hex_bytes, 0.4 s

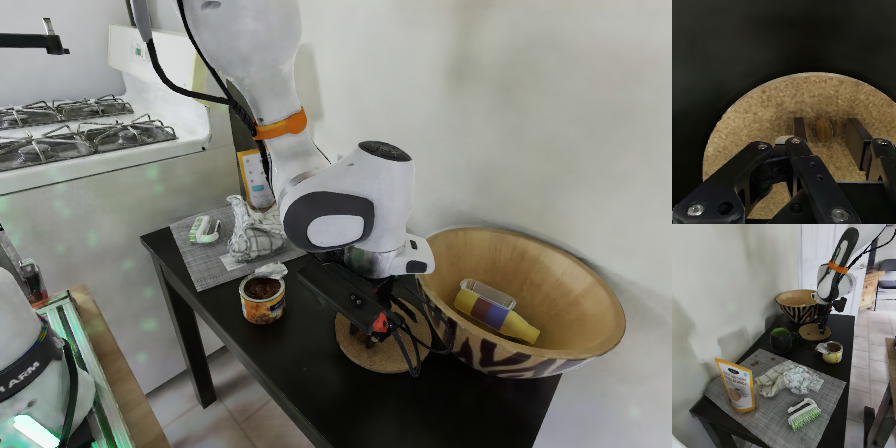R 70 480 402, 0 100 0, -69 0 73, 35. Camera 503, 2 53 85, 100 -4 0

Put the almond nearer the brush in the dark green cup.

7FC7FD7FC800800800FF2
